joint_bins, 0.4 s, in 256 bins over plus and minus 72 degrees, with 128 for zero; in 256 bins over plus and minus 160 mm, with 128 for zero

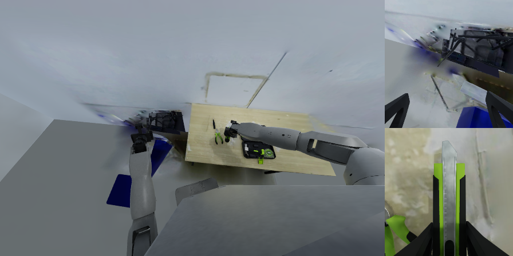R joints -29 -56 72 86 -122 -8 -50, 472 -372 46, 21 -15 -97, -56 -83 1, 37. L joints -6 8 1 -97 -1 41 -1, 592 301 187, 77 11 -63, 1 -99 -16, 89. Torso joints -104. Base. Head -15 62. Camera 172 41 911, 45 -12 -88, -26 -97 0

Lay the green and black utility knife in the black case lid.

123 112 131 137 147 102 151 0 128 128 128 128 128 128 128 252 128 128 128 128 128 128
